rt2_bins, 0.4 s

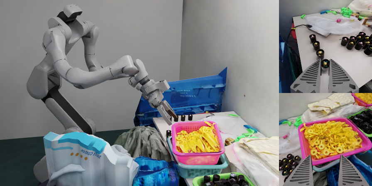R 716 -208 215, 61 0 -79, 1 -100 0, 88. L 598 199 45, 70 6 -71, 9 -100 0, 25. Camera 1068 -1665 907, -32 88 -34, 94 34 0

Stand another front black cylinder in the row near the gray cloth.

0 128 128 128 128 128 128 166 128 128 128 128 128 128 177
